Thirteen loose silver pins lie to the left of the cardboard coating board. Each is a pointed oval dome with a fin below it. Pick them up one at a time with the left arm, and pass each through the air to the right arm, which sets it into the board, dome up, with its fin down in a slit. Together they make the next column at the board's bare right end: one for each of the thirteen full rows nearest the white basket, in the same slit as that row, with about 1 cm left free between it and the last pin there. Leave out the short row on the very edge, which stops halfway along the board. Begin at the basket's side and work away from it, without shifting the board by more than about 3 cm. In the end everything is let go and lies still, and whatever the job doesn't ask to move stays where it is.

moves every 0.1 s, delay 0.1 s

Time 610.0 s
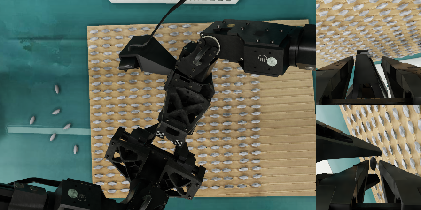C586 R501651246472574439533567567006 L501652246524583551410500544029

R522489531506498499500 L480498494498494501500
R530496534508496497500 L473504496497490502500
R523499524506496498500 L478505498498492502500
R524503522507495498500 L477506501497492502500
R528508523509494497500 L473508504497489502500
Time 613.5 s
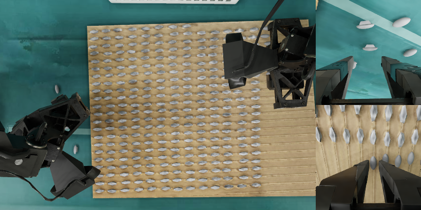C586 R550668276499600497496503600006 L442669256483593532414502449029

R502502501 L495504499
R501502501 L496504499
R502502501 L496504499
R501502501 L497504499
R502502501 L496504499
R501502501 L496504499
R501502501 L496504499
R501502501 L496504499
R501502501 L496504499
R501502501 L497504499
R502502501 L497504499
R501502501 L496504499
R501502501 L496504499
R501502501 L497504499
R501502501 L497504499
R501502501 L497504499
L497504499
R500502501 L496504499
R501502501 L496504499
R501502500 L497504499
R501502500 L496504499
R501502500 L496504499
R501502501 L496504499
R501502501 L497504499
R501502500 L497504499
R502504501 L496506498499501502500
R503506499500501498500 L494509499499502504500
R504508499499500497500 L494512498499501505500
R504509499499500497500 L492514499500500505500
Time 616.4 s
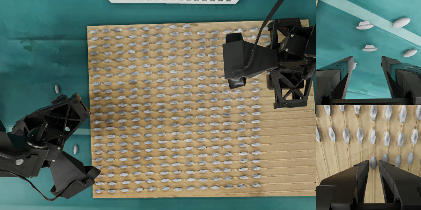C586 R550668276499600497496503600006 L442670256482593532414501450029

R503508500 L494511499500500504500
R503508500 L495510499500500503500
R502509500 L494512500500500503500
R503508500 L495511499
R503508500500500497500 L494509499500500503500
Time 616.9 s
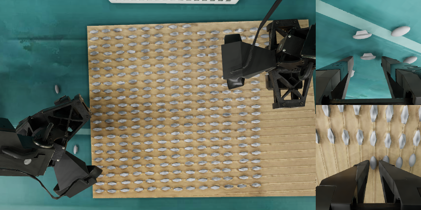C586 R550669276500600497496503600006 L442673256481593532413499450029

R504509500499500497500 L494509500500499503500
R504509499499500497500 L494507500500500503500
R502506500 L494507500
R502504500 L494507499500500503500
R500502501500500500500 L494507500500499503500
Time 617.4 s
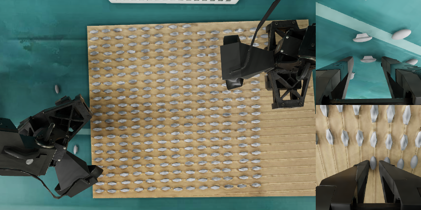C586 R551671276501600496496504600006 L442673256480593532414499450029

R501502501 L493507500500500503500
L494507500500500503500
L494507500500500503500
R501502500 L493507500500500503500
R501502500 L494507500500500503500
R501502501 L493507500500500503500
L493507500500499503500
L494507500500500503500
R501502500 L494507500500500503500
R501502500 L493507500500500503500
R502502500 L493507500500500503500
R502502500 L494507500
R501502500 L493507500500499503500
R502502500 L493507500500500503500
L493507500500500503500
R502502500 L493507500500500503500
R501502500 L494507500500500503500
R502502500 L494507500500500503500
R502502500 L493508500500500503500
R501502500 L494507500500500503500
R502502500 L494507500500500503500
R502502500 L494507500500500503500
R502502500 L493507500500499503500
R501502500 L494507500500500503500
R502502500 L494507500500500503500
R501501500500500499514 L493507500500500503495
R502502500 L494507500500500503495
R502502500 L493507500500500503494
R502502500500500499494 L492507499499499504494
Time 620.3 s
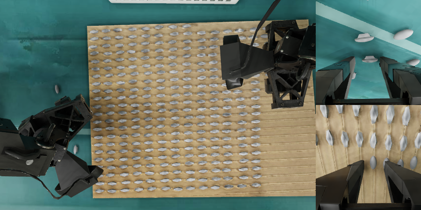C586 R551671276501600496496504600018 L442673256481593533413500450024

R502501500500500499494 L492507499499499504494
R502502500500500499494 L492507499499499504494
R501502500 L492507498499499504494
R502502500 L492507499500499504494
R502502500 L492507499500499504495
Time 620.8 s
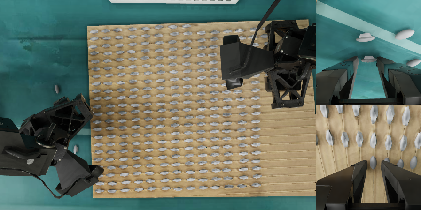C586 R551671276501600496496504600011 L442673257481593532413500450017

R502502500 L491507499499499504495
R501502500 L492507498499500503507
R502502500 L492507498499499503500
R502502500 L492507498499499503500
R500497500 L494501498
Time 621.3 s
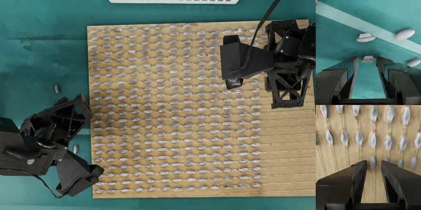C586 R551671276501600496496504600011 L442673257481593532414499450017

R498492501500500500500 L496496497499500501500
R495483501499501501500 L499488495499502501500
R490475502498503502500 L504481495499504501500
R485476499495505501500 L513482493500508501500
R480480497492506500500 L520486492501512502500
R472483494487510500504 L530490489501516501500
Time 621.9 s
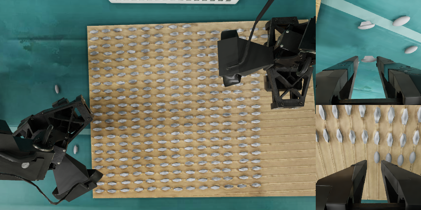C586 R548664275501600492499508600011 L444667256481592533411498454017

R467486491484512500500 L536493488502519502500
R475491495489509501500 L525498491501513502500
R474492493489509501500 L525498491501514501500
R469490490487510502500 L531498490501517501500
R474491492489509502500 L526498490501514501500
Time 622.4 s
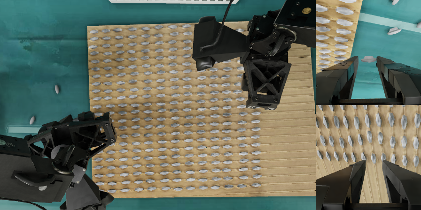C586 R535658269497596471512529595014 L459663252490592539402499478017

R473490490489509502500 L526498489501513501500
R468489486488509503500 L529498490501515501500
R469490486489508503500 L527497491501514501500
R468490483488508503500 L528498490501515500500
R465489479487509504500 L531497489501516500500
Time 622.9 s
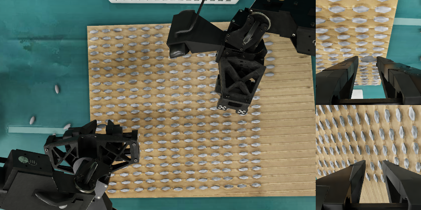C586 R524655264489590457523544587014 L470661249498591542400499498017

R467489479488508504500 L528497488501515500500
R466489478489508504500 L529497489501514500500
R464487478489508505500 L531497488502516500500
R466488478489507505500 L529497489501515500500
R469490479490507505500 L530497488501515500500
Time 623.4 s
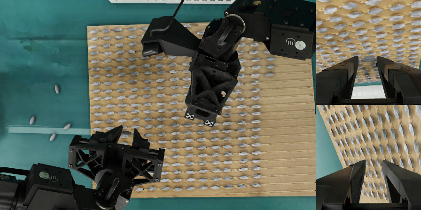C586 R512652255480581445530558576014 L482659246507590543402499518017

R472491482492506505500 L530498488501515499500
R476493483493505504500 L527498489501514499500
R483494489496503503500 L517499491500509499500
R487496491497502502500 L515499492500508500500
R488498492498502502500 L515500492500508500500
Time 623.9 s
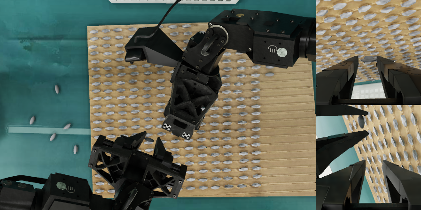C586 R503650249472574439532567567014 L492657243515589543406500534017

R488498491498501502500 L515500492500508500500
R490499491498501502500 L513499492500507499500
R492498494 L509500494500505500500
R494498496 L508501494500505500500
R495499496 L509500493500505500500
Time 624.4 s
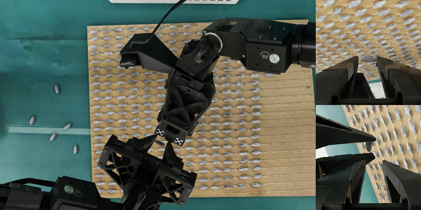C586 R500651246470573438533569565014 L497656241520589542409500543017

R496499497 L507501494500504500500
R496498497 L505501495
R497497498 L503502495
R499499499 L502499497
R501501498499499500500 L502497499499500499500
L502497498
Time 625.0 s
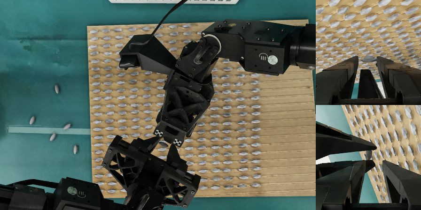C586 R500651246469573438533569565014 L498656241520589541410500544017

L502498499
L502498498
L502498499
L503497498
L502498498
L502498498
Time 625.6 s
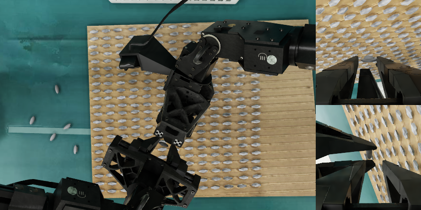C586 R500651246470572438533569564014 L498656241521589541410500544017

L502498498
L502498499
L502498499
L501498498
L502498498
L502497498
L502498499
L502498499
L503497499
L502498499
L502498499
L502498499
L502497498
L502497499
L502498499
L502498499
L502498499
L502498499
R500500501 L502498500500500499500
R499500501 L503497501
R499501502501501500500 L505495503502501497500
R499501503 L505494506504500497500
R500502502 L504495505503500498500
R500500500 L503495504502500498500
L504494504503500497500
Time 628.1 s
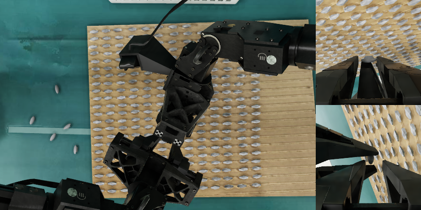C586 R500652246470573438533569565014 L499655243523586545411500545017

L505493505503500497500
L504495504503500498500
L504495504502500498500
L504495504503500498500
L503495502
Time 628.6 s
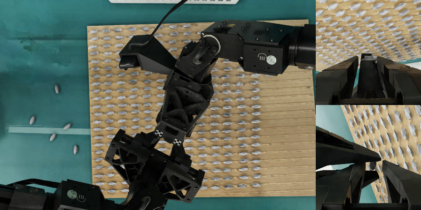C586 R500652246469573438533569565014 L501653245525584549411500545017

L502497501
L502497500
L502498500
L502498500
L503497500
L503498500
L502498500
L502498500
L502498500
L502498500
L502498500
L502498500
L502499499
L502498500
L502498500
L502498500
L502498500
L502499499
L502498500
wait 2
L502498500
L502498500
hold
L502498500
hold
L500500499499501500500
L499501498498500500500
R500500499499500499500 L499501497498500501500
L498502497
